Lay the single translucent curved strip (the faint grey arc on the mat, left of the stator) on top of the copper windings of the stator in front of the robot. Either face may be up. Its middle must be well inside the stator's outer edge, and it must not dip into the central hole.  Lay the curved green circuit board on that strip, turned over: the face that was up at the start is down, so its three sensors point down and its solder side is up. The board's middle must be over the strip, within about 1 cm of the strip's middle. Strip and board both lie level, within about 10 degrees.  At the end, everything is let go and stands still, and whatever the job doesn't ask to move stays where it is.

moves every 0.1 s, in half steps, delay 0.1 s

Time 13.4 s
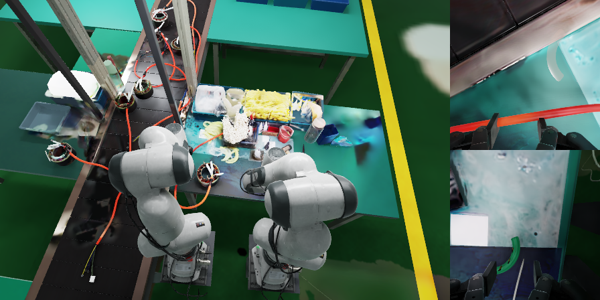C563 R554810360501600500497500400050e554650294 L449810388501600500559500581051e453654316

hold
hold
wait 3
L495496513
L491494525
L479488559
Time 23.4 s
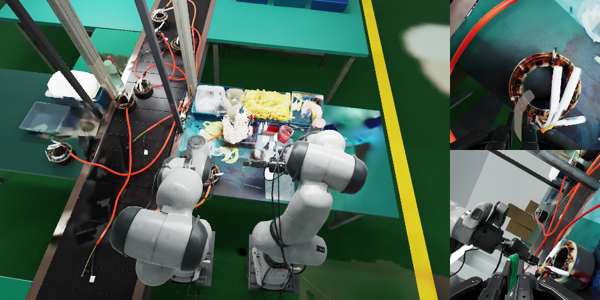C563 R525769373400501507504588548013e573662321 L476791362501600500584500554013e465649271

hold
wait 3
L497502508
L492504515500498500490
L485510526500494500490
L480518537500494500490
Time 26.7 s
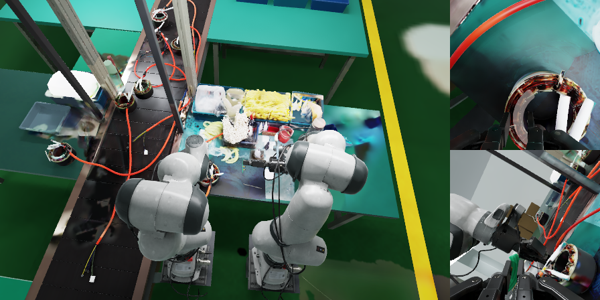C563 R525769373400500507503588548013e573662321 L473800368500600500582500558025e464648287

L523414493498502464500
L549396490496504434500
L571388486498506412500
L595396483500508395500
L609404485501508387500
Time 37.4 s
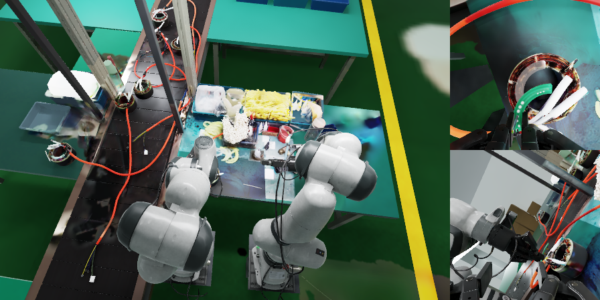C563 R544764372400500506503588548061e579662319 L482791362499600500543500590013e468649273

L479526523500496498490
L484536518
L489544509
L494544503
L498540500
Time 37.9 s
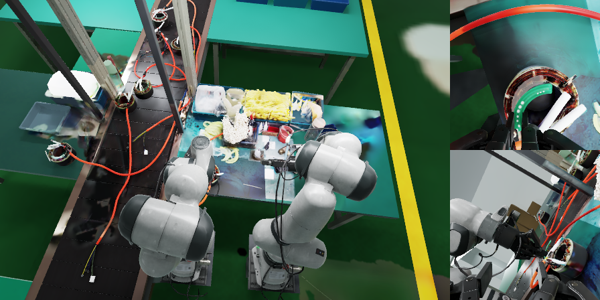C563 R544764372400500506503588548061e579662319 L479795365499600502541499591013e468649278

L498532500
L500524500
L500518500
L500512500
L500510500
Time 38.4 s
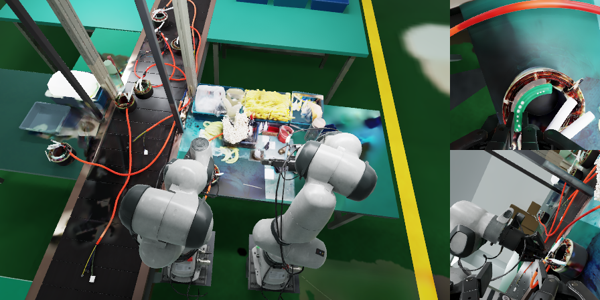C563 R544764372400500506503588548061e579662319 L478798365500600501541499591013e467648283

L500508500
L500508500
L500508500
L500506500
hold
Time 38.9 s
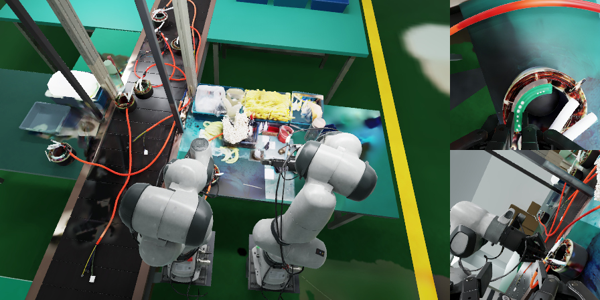C563 R544764372400500506503588548061e579662319 L478799364500600500541500591013e467648285

hold
L500498504
L500496504
L500496504
L500496504
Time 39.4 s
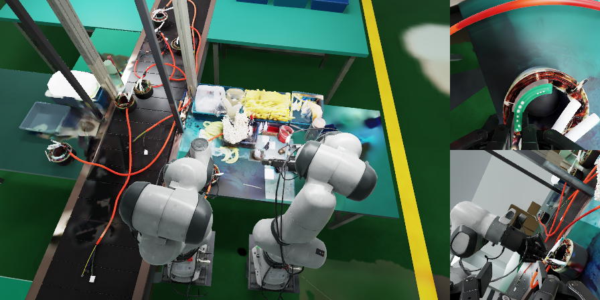C563 R544764371400500506503588548061e579662319 L478800364500600500542500591013e467648285

hold
hold
hold
L500500498498500500514
L500500498498500500512
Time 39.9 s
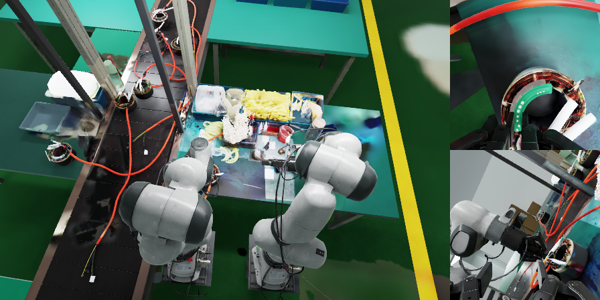C563 R544764371400500506503588548061e579662319 L478799365500600500542499591013e467648285

L502500498498500500512
L502500498498500500505
L502488496
L502476498
L507444495500500500523
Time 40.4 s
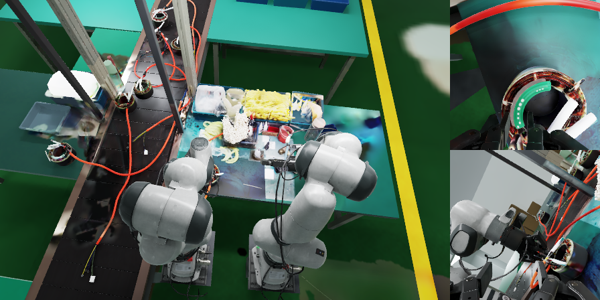C563 R544764371400500506503588548061e579662319 L479799365500600499542501591025e467649283

L511416495502500500523
L523400487504500500540
L534396482506500499540
L538416477506500499540
L536440478506498499535
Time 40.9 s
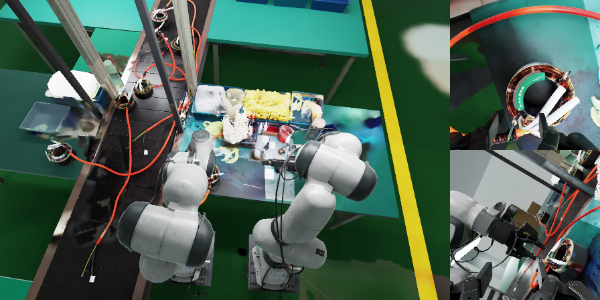C563 R544764371400500506503588548061e579662319 L481785364499600498543502590063e468650271

L526466481504496498526
L520484485502494498518
L517494488502494496509
L517500488502492496500
L517500490502492496500
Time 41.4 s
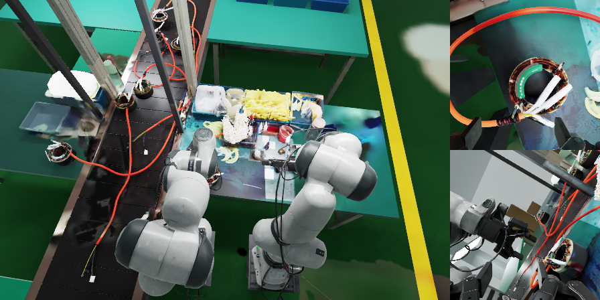C563 R544764371400500506503588548061e579662319 L482781364499600499544501590089e468652263

L515500488502494498500
L513500490
L507500491
L501500494
L498500496
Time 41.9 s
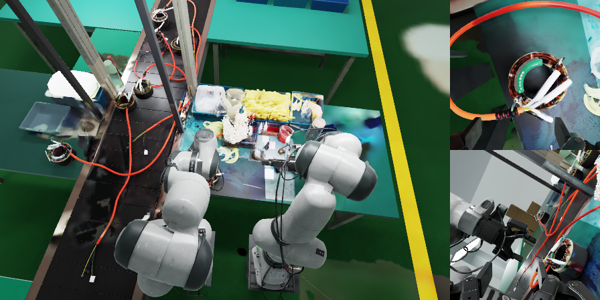C563 R544764371400500506503588548061e579662319 L484781362500600499542500591089e468652262

hold
hold
hold
hold
hold
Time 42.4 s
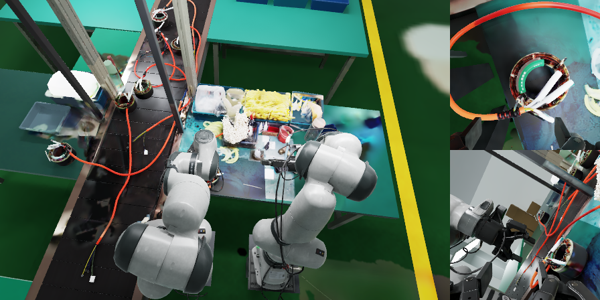C563 R544764371400500506503588548061e579662319 L484780362500600500542500591089e468652261

hold
hold
hold
hold
hold
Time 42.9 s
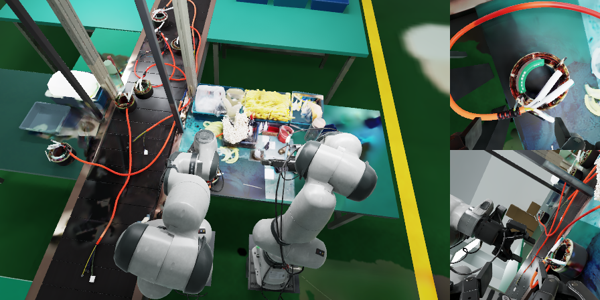C563 R544764371400500506503588548061e579662319 L484780362500600500542500591089e468652261

hold
hold
hold
hold
hold
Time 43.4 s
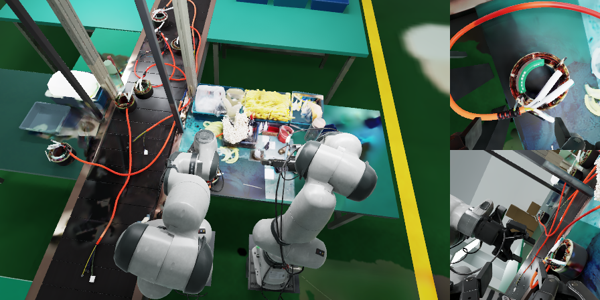C563 R544764371400500506503588548061e579662319 L484780362500600500542500591089e468652261

done
